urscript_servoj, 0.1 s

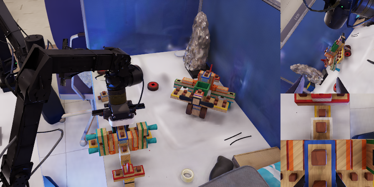R joints 17 114 95 -81 21 122, 340 -252 107, -8 -39 -92, -98 20 0, 31. L joints -54 85 33 58 -25 59, 297 -7 235, 84 -54 4, -29 -53 -80, 44. Camera 161 -819 740, 31 71 -63, 92 -40 0
servoj([0.2971, 1.9828, 1.6607, -1.4150, 0.3665, 2.1293]) # right
rq_move(164) # right
servoj([-0.9469, 1.4886, 0.5740, 1.0092, -0.4296, 1.0238]) # left
rq_move(126) # left

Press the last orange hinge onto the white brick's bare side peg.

servoj([0.2952, 1.9840, 1.6505, -1.4026, 0.3633, 2.1276]) # right
rq_move(255) # right
rq_move(123) # left
